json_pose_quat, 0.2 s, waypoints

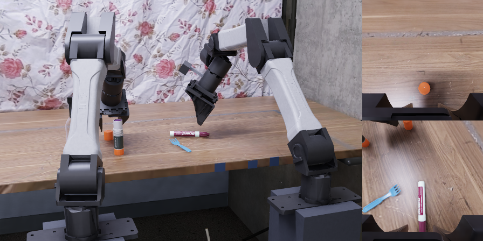R 494 -168 57, 19 50 -84, 92 -39 -2, 46. L 525 110 49, 69 -1 -72, -3 -100 -2, 48. Camera -797 310 430, 92 -29 -26, -30 -95 0
{"right": {"position": [0.494, -0.168, 0.057], "rotation": [0.163, -0.802, -0.528, -0.227], "gripper": 0.046}, "left": {"position": [0.525, 0.110, 0.049], "rotation": [0.003, -0.928, 0.016, -0.373], "gripper": 0.048}}

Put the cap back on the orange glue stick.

{"right": {"position": [0.501, -0.163, 0.059], "rotation": [0.160, -0.793, -0.537, -0.240], "gripper": 0.045}, "left": {"position": [0.529, 0.110, 0.055], "rotation": [-0.003, -0.923, 0.005, -0.385]}}
